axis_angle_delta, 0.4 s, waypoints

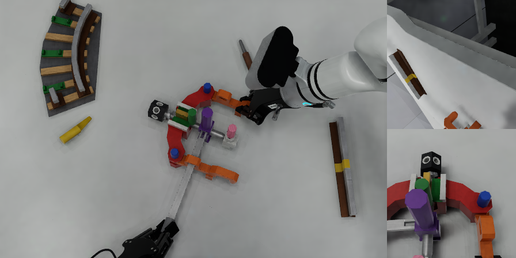R 442 -83 37, 20 45 -87, 92 -40 0, 14. L 215 57 42, 68 -64 -36, 25 66 -71, 16. Camera 110 14 790, 35 0 -93, 0 -100 0

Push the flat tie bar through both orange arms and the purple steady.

right position: 0.0 0.0 0.0; rotation: 0.74 -0.05 -0.67 0.5; gripper: 0.0
left position: 0.4 1.2 0.0; rotation: 0.01 -0.07 -1.00 5.9; gripper: 0.0
